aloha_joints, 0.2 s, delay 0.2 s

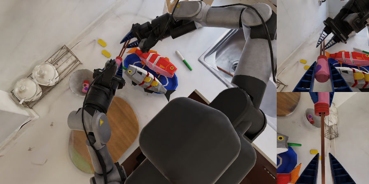R joints -57 -85 76 -91 5 -30 -69, 470 -210 345, 46 73 -50, 70 5 71, 23. L joints -26 4 -17 -115 -137 -68 -59, 412 -116 395, 43 -82 -38, -90 -44 -8, 28. Camera 141 30 1240, 15 -15 -98, -70 -71 0
[-0.455, 0.067, -0.296, -2.011, -2.393, -1.189, -1.022, 0.27, -0.994, -1.490, 1.331, -1.594, 0.088, -0.528, -1.200, 0.23]

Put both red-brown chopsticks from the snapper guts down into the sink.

[-0.456, 0.067, -0.297, -2.012, -2.393, -1.189, -1.022, 0.17, -0.994, -1.490, 1.331, -1.594, 0.088, -0.528, -1.200, 0.00]
